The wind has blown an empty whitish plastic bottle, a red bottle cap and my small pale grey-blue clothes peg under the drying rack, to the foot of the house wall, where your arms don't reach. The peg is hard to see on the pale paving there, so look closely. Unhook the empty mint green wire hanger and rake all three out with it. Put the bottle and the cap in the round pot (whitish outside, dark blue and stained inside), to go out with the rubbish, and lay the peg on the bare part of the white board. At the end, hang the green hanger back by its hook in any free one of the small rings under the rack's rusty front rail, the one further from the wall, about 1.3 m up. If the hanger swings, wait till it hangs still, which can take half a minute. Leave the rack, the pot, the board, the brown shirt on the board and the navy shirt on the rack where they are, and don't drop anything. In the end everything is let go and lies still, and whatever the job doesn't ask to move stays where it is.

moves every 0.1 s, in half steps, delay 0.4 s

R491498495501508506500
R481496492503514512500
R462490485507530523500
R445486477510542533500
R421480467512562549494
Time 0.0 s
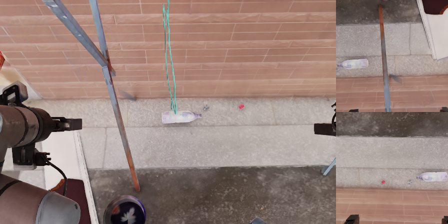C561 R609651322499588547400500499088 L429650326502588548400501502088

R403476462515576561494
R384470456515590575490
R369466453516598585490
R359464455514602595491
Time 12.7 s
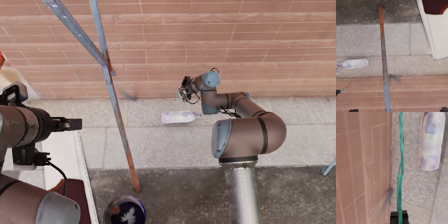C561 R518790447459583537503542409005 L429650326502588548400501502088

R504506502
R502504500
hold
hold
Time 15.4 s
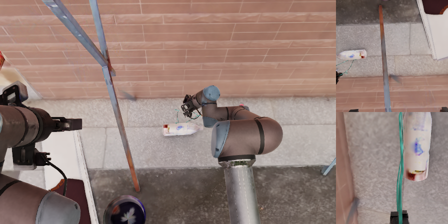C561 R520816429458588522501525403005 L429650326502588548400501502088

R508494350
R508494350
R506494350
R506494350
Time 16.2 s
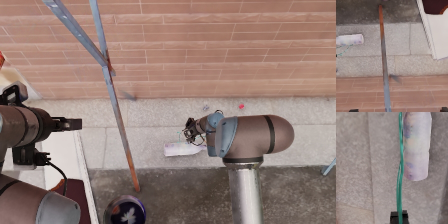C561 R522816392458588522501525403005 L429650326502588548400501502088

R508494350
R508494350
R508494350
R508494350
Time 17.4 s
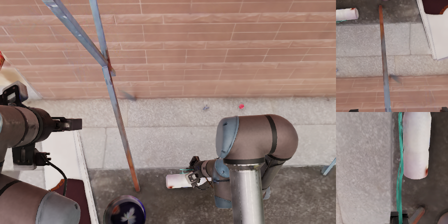C561 R526815340458588523501526403005 L429650326502588548400501502088

R499500494
hold
hold
hold
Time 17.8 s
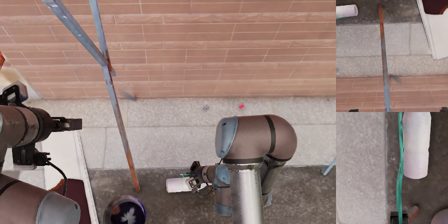C561 R526815335458588523502526403005 L429650326502588548400501502088

hold
hold
hold
hold
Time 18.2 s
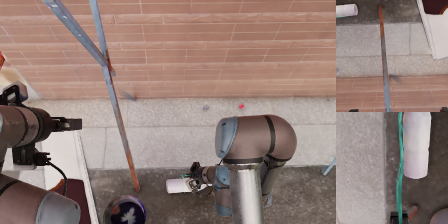C561 R526815334458588523502526403005 L429650326502588548400501502088

hold
hold
hold
R513484521
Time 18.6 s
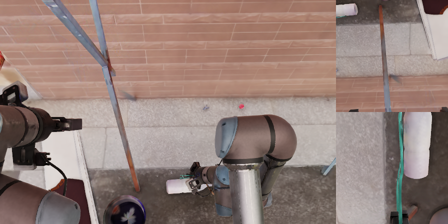C561 R526815334458588522502525403005 L429650326502588548400501502088

R527466537
R558448576502500500495
R584434609504500500495
R611448638506500501495
R634466657510500501495
R647486667512500501495
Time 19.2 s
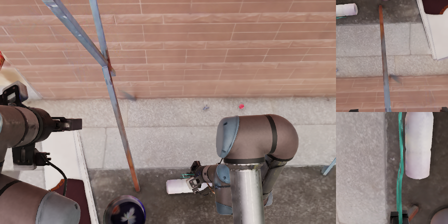C561 R527814336458588522502525403005 L429650326502588548400501502088

R656500672512500501495
R660506676512500501495
R663510678512500501495
R662512676512500501495
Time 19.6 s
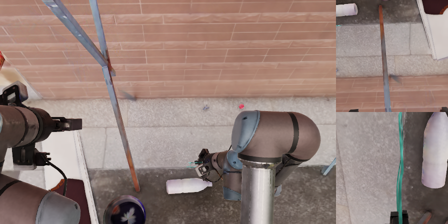C561 R539808351457587524502528404005 L429650326502588548400501502088

R662516676514500500495
R662516676514500500495
R662516676514500500495
R662516676512500503495
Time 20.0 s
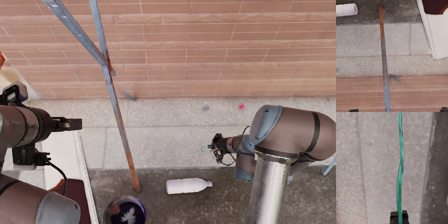C561 R557808372457586529502533405005 L429650326502588548400501502088

R662516674512500503495
R662516674512500503495
R662516674512500501495
R662516674514500500495
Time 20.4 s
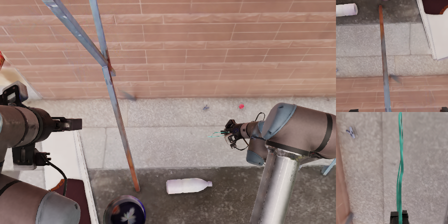C561 R576810394457584534502538408005 L429650326502588548400501502088

R662516674514500500495
R662516676514500500495
R662516674512500501495
R658516670512500501495
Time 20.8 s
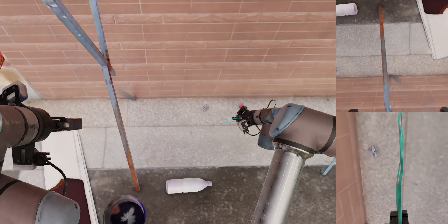C561 R596811415456581538501543410005 L429650326502588548400501502088

R653516665512500501495
R630514637510500501495
R606512612508500501495
R571510572
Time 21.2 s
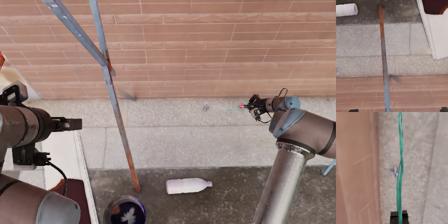C561 R615813437456579543501548412005 L429650326502588548400501502088

R544508543
R525506521
R511504509
R506504503
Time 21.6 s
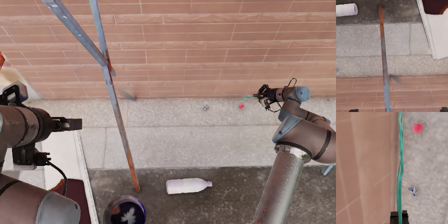C561 R631814455456577546501552415005 L429650326502588548400501502088

R504504500
R502504500
R502504498
hold
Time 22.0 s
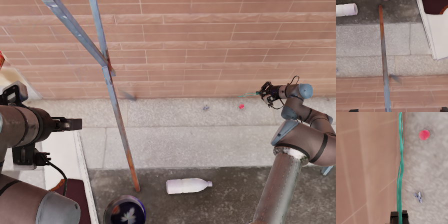C561 R635815459456576547501553415005 L429650326502588548400501502088

hold
hold
hold
hold
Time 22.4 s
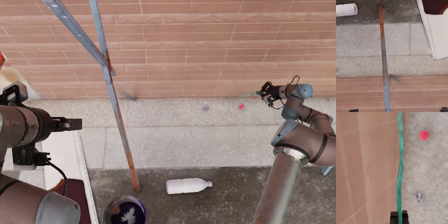C561 R636815459456576547501553415005 L429650326502588548400501502088

hold
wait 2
R500496502
R500496502
R502520498
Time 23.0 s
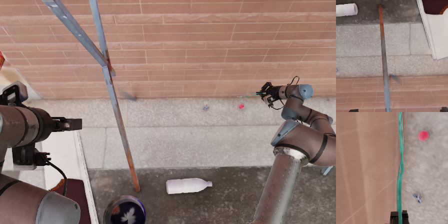C561 R635816459456576547501553415005 L429650326502588548400501502088

R501546494
R503566492
R503586488
R503578477
R504566467
R504546451
R504530435
R504520403
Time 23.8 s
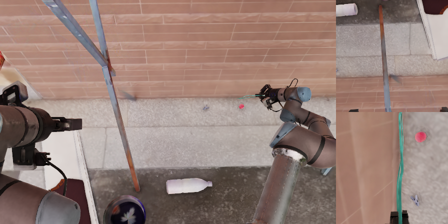C561 R636822458456576547501553415005 L429650326502588548400501502088

R510504382
R511502356
R510500338
R509498330
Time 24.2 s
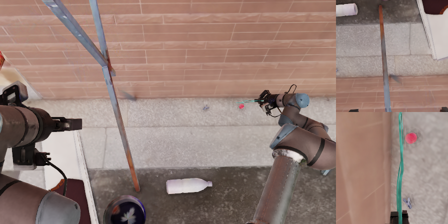C561 R636828454456576547501553415005 L429650326502588548400501502088

R511498323
R510498321
R510498319
R510498319
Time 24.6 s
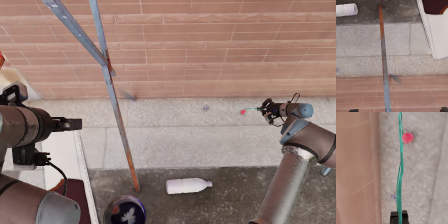C561 R637829439456576547501553415005 L429650326502588548400501502088

R510498319
R510498319
R510498319
R510498321
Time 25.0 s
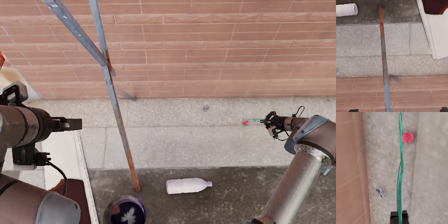C561 R639829415456576547501553415005 L429650326502588548400501502088

R508498322
R508498322
R508498322
R509498324
